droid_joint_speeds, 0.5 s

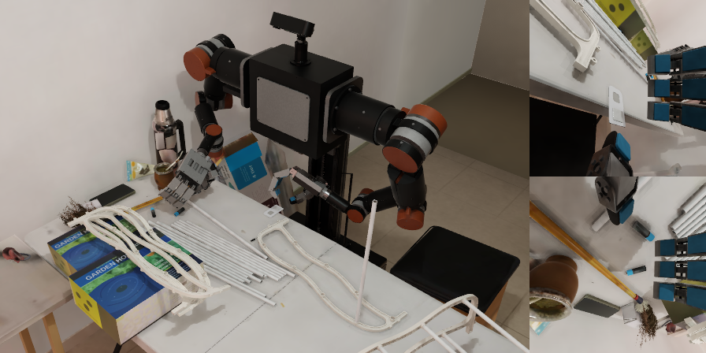R joints 82 -68 31 98 -83 -36 -125, 290 -324 63, 16 -59 -79, -98 0 -20, 53, tips -99 -58 140, -110 -127 142, -83 -143 139, -56 -158 135. L joints -62 -91 -25 56 -155 -64 38, 25 -31 53, 55 -31 -77, 55 -56 62, 41, tips -102 64 137, -100 117 136, -74 133 134, -45 144 128. Camera 1417 1106 1380, -62 -55 -56, -67 75 0

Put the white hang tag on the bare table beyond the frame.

[0.00, -0.15, 0.21, -0.15, -0.11, 0.22, 0.03, 0.61, 0.000, 0.000, 0.000, 0.000, 0.000, 0.000, 0.000, 0.000, 0.000, 0.000, 0.000, 0.000, 0.00, 0.00, -0.01, 0.00, 0.01, 0.00, 0.00, 0.71, 0.000, 0.000, 0.000, 0.000, 0.000, 0.000, 0.000, 0.000, 0.000, 0.000, 0.000, 0.000]
